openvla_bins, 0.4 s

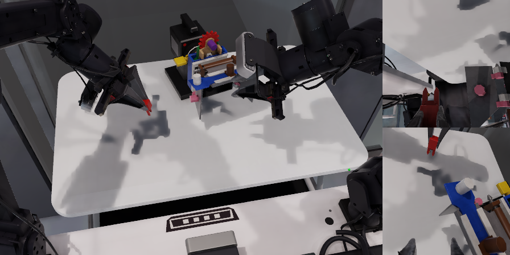R 91 -78 712, -75 23 62, 1 -93 37, 26. L -98 -50 762, 66 55 50, 20 -78 60, 14. Camera 698, 0 -65 -76

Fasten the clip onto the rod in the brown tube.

128 128 128 128 128 128 75 152 102 131 109 78 101 0
